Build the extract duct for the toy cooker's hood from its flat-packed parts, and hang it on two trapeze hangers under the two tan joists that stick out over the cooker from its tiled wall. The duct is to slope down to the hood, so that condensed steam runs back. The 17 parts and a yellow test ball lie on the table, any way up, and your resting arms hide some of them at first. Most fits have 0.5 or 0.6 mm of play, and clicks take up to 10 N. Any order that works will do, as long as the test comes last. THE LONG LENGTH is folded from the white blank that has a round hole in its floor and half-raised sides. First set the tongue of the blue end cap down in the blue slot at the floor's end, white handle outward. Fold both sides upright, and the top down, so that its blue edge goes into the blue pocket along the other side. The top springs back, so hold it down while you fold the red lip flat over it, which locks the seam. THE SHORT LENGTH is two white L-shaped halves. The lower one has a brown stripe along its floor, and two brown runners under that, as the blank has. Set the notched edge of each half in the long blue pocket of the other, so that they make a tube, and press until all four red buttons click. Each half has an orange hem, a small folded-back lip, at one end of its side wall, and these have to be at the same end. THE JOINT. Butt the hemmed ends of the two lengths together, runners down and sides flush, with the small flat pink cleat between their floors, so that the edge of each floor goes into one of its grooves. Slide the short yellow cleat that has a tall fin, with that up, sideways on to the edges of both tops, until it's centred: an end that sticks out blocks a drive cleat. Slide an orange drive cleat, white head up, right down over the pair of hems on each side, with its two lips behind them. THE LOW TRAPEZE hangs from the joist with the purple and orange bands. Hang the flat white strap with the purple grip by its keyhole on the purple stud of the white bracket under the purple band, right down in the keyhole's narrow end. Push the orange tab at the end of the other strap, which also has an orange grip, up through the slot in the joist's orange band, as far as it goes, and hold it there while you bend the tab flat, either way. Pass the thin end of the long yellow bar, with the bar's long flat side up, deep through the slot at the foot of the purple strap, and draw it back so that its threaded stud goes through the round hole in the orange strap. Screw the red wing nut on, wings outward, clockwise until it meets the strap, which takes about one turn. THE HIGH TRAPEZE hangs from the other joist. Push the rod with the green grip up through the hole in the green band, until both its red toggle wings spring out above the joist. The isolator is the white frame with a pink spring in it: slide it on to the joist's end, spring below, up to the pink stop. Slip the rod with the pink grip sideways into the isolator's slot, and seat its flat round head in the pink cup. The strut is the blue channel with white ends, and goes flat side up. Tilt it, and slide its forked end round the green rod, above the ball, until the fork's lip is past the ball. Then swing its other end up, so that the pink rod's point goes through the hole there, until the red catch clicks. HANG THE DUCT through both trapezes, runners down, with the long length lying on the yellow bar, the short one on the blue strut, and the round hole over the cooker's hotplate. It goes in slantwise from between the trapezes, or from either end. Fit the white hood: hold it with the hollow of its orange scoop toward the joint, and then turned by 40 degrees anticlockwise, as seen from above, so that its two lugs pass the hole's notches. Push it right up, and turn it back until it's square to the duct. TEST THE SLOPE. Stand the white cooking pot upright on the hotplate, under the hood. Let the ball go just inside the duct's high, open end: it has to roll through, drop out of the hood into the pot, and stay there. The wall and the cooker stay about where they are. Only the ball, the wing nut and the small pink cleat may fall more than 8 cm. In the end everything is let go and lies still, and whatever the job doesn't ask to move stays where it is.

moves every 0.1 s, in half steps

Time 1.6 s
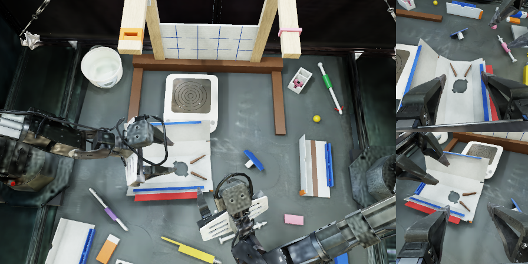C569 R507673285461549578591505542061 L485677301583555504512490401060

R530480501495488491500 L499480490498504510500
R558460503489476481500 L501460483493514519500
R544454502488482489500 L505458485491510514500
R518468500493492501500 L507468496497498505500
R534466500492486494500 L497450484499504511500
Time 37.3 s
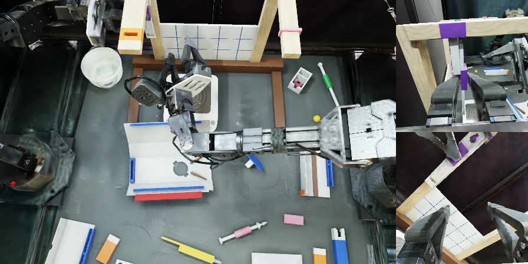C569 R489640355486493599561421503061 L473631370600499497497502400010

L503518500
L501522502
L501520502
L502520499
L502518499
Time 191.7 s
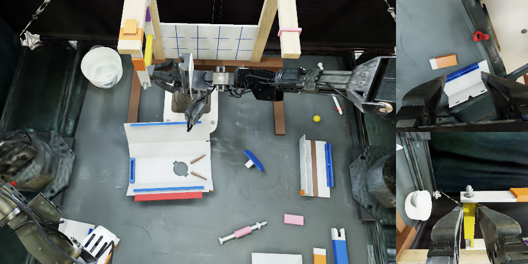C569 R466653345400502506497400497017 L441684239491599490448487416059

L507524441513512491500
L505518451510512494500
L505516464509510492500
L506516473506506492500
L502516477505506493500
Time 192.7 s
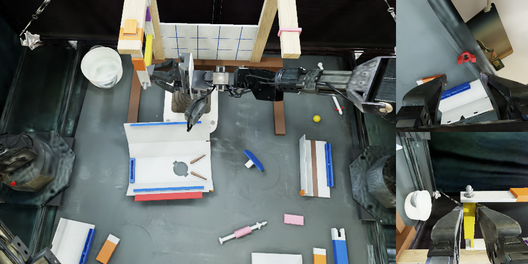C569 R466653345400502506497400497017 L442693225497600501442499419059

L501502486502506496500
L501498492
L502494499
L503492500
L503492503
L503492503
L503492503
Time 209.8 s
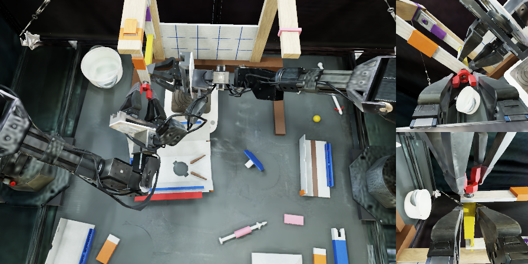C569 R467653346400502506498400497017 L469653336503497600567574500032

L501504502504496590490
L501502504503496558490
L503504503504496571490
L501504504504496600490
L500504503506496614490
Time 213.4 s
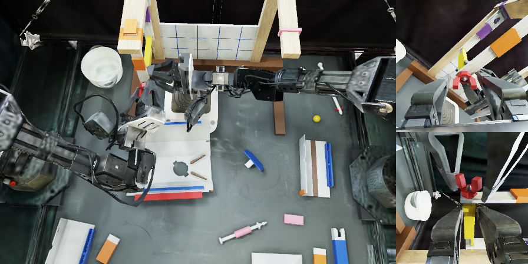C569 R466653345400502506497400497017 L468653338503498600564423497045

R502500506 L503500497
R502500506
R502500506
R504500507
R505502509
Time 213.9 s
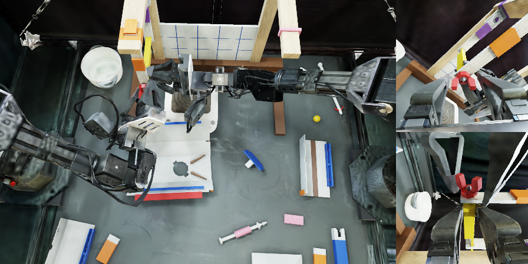C569 R466653344400502505497400497017 L468653338504498600564423496046

R504500510
R504500510
R504500510
R502500506
R502500506
R502500506
R502500506
R502500506
R502500506
R502500506
R503500503
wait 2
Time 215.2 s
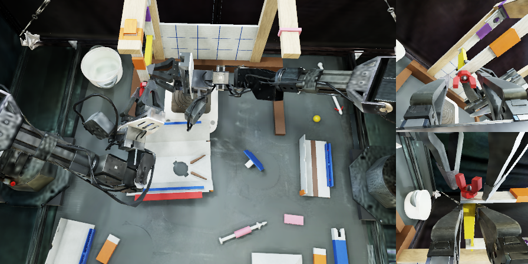C569 R466653346400502506497400497017 L468653338504498600564423496046

R499502496
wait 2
R499500496
R499500496
L500500500499500456500
L500500500496502410500
L500502500496504389500
L500502500495504385500
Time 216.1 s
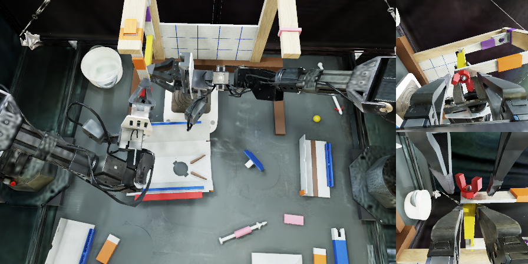C569 R467653346400502506498400497017 L468653338504498600512401497046

R500504497 L499502498495504385500
L499504498495504385500
L500506500495504385500
L500508500497504386500
L500508500497504386500
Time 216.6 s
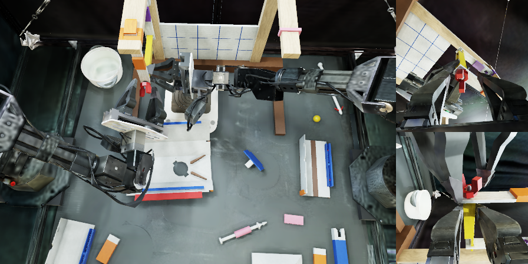C569 R467653346400502506498400497017 L468653338504497600424435501046

L500508500495504388500
L501508502494504386500
L501506502494504383500
L501506502495504382500
L504504502495504382500
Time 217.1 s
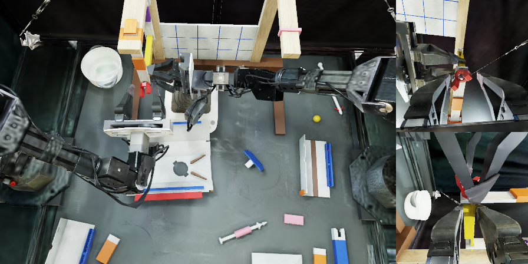C569 R466653345400502506498400497017 L468654338504496600401515504046

L506504500495504382500
L508502501494504381500
L507502502495502425500
L505502503499500469500
L505502503501500492500
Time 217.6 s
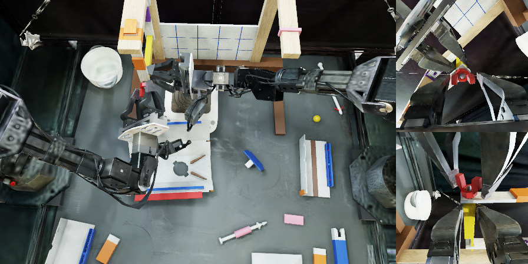C569 R466653345400502506498400497017 L469654337504496600434575505046

L505502503
L505502503
L505502503
L503500503
hold
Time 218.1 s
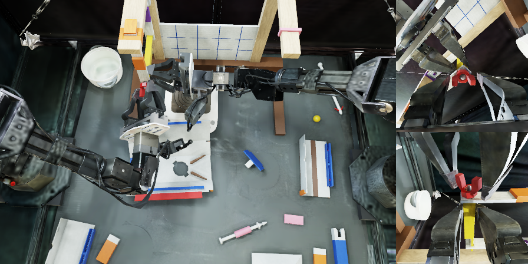C569 R466653345400502506498400497017 L469654338503496600435576506046

hold
hold
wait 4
L500500500500500500475
L500500500500500500475
L503500500500500500487
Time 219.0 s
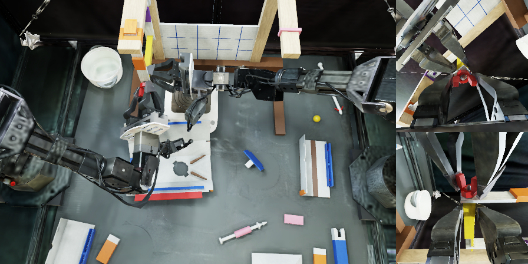C569 R467653345400502506498400497017 L469654338503496600436577505032

L500500500500500500490
L500500500500500500490
L502500499500500500490
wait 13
L498500501500500516490
L500500503501498531490
L500500500500500500490
L500500500500500500490
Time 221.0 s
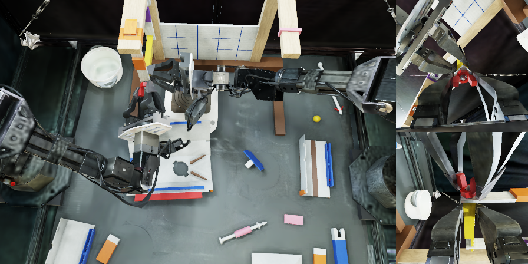C569 R467653346400502506497400497017 L469654338503496600430572505032

hold
hold
hold
hold
L500500503501500513490
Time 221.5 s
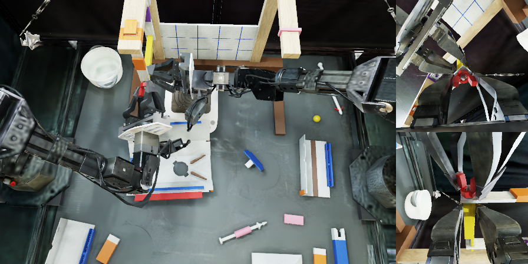C569 R467653346400502506497400497017 L469654338503496600429570505032

L500500503501500526490
L500500503503498543490
L500500503503498556490
L498500501501498562490
R499500496 L498502501503500564490
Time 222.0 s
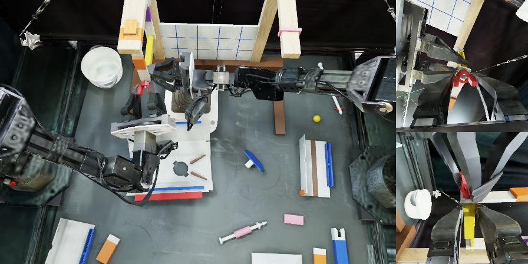C569 R467653346400502506497400497017 L469654339502496600407538504032

L499500498503500564490
L497500500503500564490
L497500500503500564490
L499500498501500562490
L496500498501498565490
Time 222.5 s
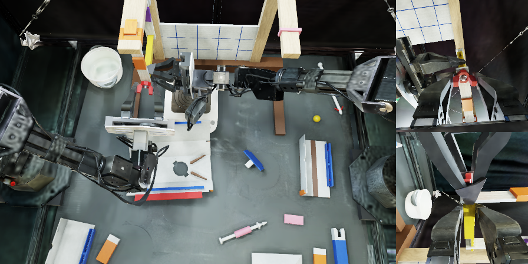C569 R467653346400502506497400497017 L469654339503495600401486502032

L496500498501498565490
R497500497 L497500497501500562490
L496500498501500562490
L496500498501500565490
L496500498501498565490
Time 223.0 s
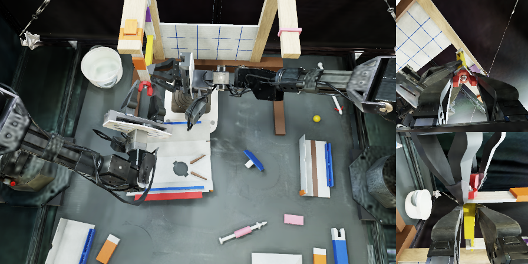C569 R467653346400502506497400497017 L469654339503496600420439500032

R499496498 L496500498503500564490
L500500500500500500490
L500500500500500500490
hold
L500500500499500508490
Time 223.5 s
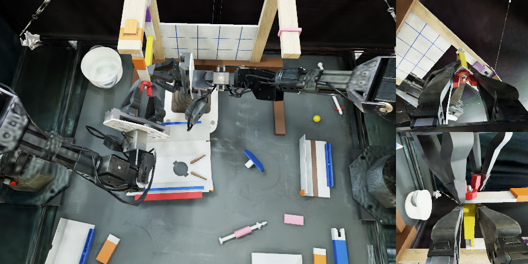C569 R467653346400502506497400497017 L469654339503496600429429500032

hold
hold
hold
L499500498501500513490
L498500501500498521490
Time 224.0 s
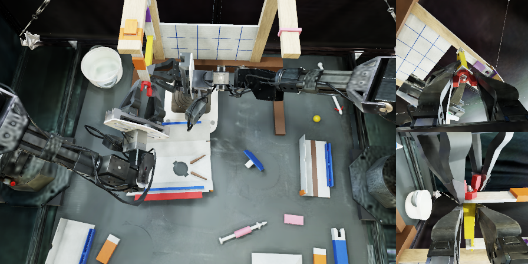C569 R467653346400503506497400497017 L469654339503496600433426499032

L500498500501498526490
L500500500500500527490
L499500498501500526490
L499498498501500526490
L498500501501500528490
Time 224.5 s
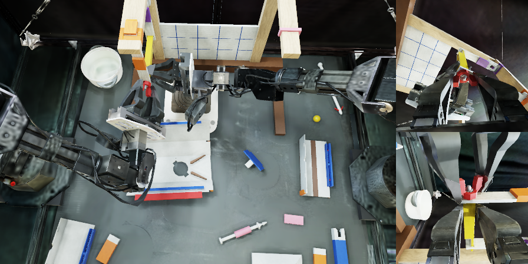C569 R467653346400503506497400497017 L469654339503496600448415499032

L500500500500500500490
L500500500500500500490
hold
hold
hold
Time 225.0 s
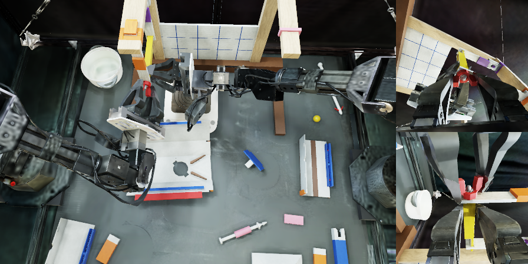C569 R467653346400503506497400497017 L469654339503496600451413498032

R500500503500502500516 L500502500500500503518
R500500500500500500516 L500502500500500503518
R500502500497500500511 L500500500500500500512
R502502506
R504502507
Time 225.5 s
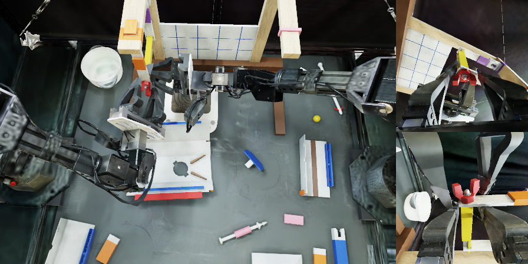C569 R466652345400502506498400497031 L469654339503497600452412499048

R505506506
R504504507
R502500506
R504504505
R502504506
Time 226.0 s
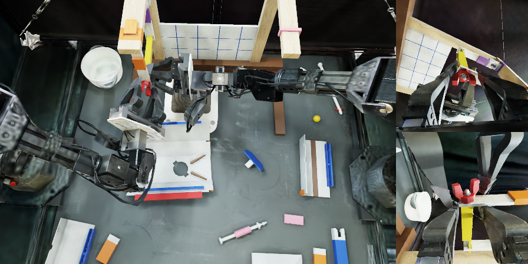C569 R466652345400502506498400498031 L469654339503497600452412499048

R503502503
R503504503
R500504500
R500504500
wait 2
R527502498 L499500472
R556504497 L498502443
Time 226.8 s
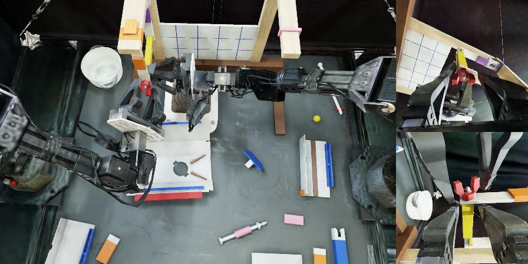C569 R469653345400503506497400498031 L469654337503496600452412498048

R572500498 L496502429497498497500
R578502501 L493502431496494493500
R565520507508506493506 L489500451493484482500
R549534513512512487506 L485496465489476475500
R534546515516518478508 L483494475488470471507
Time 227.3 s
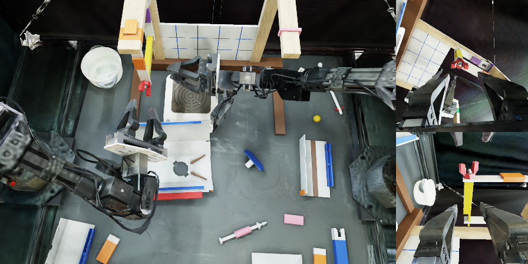C569 R482654346401505509495400495037 L468654325495500600443418497048

R526552515518522471505 L482494476488470471507
R525556510516522467508 L482494476487468469506
R526560499515518463506 L483494475487468469500
R531562497513516460509 L483494475487470469500
R536564495511514458506 L483494478485470471500
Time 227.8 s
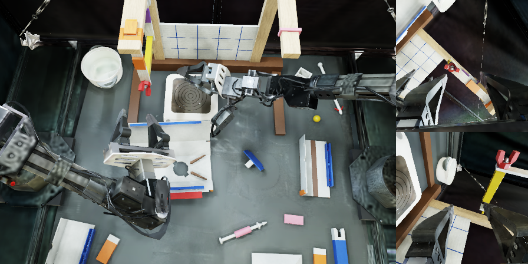C569 R489665351408528529466407483050 L464652318473514595425435488057

R543566492510512457509 L484492479485468468500
R548570488507508457506 L483494480485468468500
R555572484503506455505 L484492479485468468500
R558572481500504455500 L483492478484468469500
R563570477499500453500 L483490478485468468500
